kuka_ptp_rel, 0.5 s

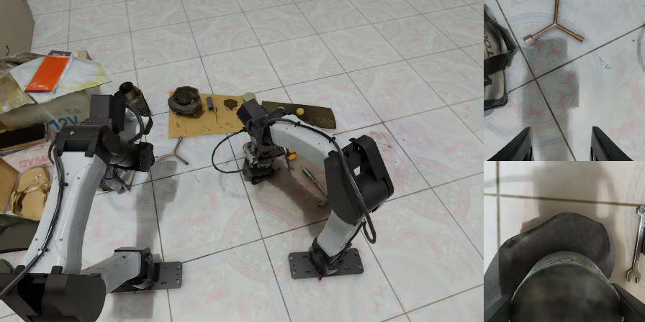R joints 30 95 68 -50 9 10, 314 -102 96, 29 -2 -96, 29 -95 11, 59. L joints -4 64 70 -71 4 8, 246 218 225, 42 -10 -90, -23 -97 0, 40. Camera -165 -9 835, 53 -3 -84, -7 -100 -1

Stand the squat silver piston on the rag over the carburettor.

R: PTP_REL {A1 0.07, A2 0.32, A3 -0.31, A4 0.60, A5 0.01, A6 0.07}
R: GRIP(18.2)
L: GRIP(40.1)
